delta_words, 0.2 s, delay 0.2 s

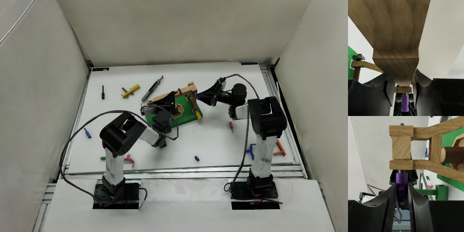R 101 793 608, -92 0 39, 0 100 -1, 17. L -36 795 613, -4 -1 100, -1 -100 -1, 24. Camera 964, -2 85 53, 100 3 0

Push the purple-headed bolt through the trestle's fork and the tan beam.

R right 1 away 4 tipaway 1 cw 1 close 17 L down 1 tipaway 0 close 24
